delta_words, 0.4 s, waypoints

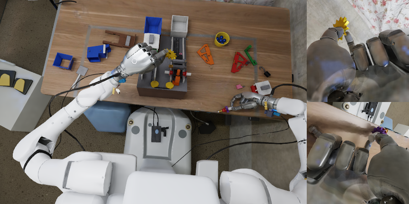R 425 996 173, -59 66 -46, -14 -65 -75, 12, tips -56 -150 233, -55 -170 234, -29 -143 139, -8 -144 134, 11 -149 126. L 47 664 320, 67 45 59, 26 -89 38, 4, tips -58 159 216, -58 173 218, -33 153 124, -12 156 120, 8 161 112. Camera 1037, 0 98 20, 100 0 0

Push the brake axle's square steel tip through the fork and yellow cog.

R left 1 up 14 away 1 tipaway 0 close 12t500500500i500500500 L right 0 tipaway 0 close 4t500500500i500500500r500500500
